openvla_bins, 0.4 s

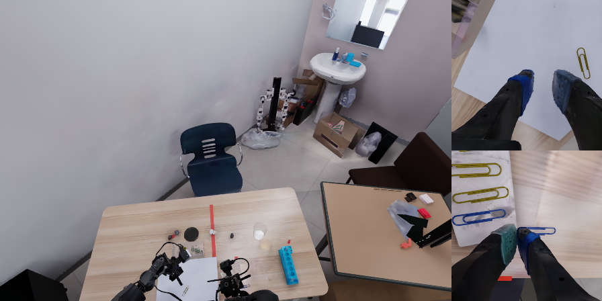R 50 624 1091, 19 43 88, 90 -43 1, 0. L -222 572 1088, 20 56 80, 61 57 -55, 16. Camera 1281, -3 -67 -74

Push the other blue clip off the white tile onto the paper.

136 129 135 130 133 124 0 128 128 128 128 128 128 46
